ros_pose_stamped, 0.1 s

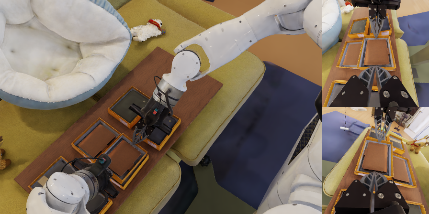R 451 23 70, 13 71 -69, 95 11 30, 0. L 452 164 91, 16 -56 -81, -98 0 -20, 0. Camera 114 362 974, 32 -45 -83, -81 -59 0
right_pose: {position: {x: 0.4514, y: 0.0229, z: 0.0700}, orientation: {x: -0.567, y: -0.724, z: -0.348, w: 0.181}}
right_gripper: {position: 0.0000}
left_pose: {position: {x: 0.4518, y: 0.1639, z: 0.0915}, orientation: {x: 0.653, y: -0.693, z: 0.273, w: 0.140}}
left_gripper: {position: 0.0000}

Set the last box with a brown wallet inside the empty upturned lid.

right_pose: {position: {x: 0.4480, y: 0.0317, z: 0.0775}, orientation: {x: -0.564, y: -0.740, z: -0.327, w: 0.163}}
left_pose: {position: {x: 0.4473, y: 0.1653, z: 0.0810}, orientation: {x: 0.650, y: -0.678, z: 0.300, w: 0.167}}
